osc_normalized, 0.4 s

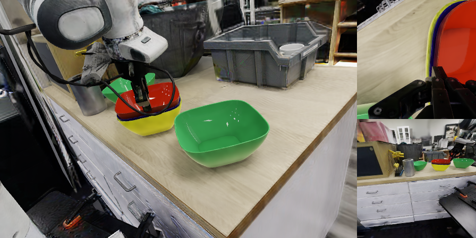R 394 -35 115, 23 20 -95, 76 57 30, 2. Camera -14 -418 356, 72 51 -48, 47 -86 -20

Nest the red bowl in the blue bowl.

[-0.001, 0.002, 0.000, 0.000, 0.000, 0.000, 1.00]
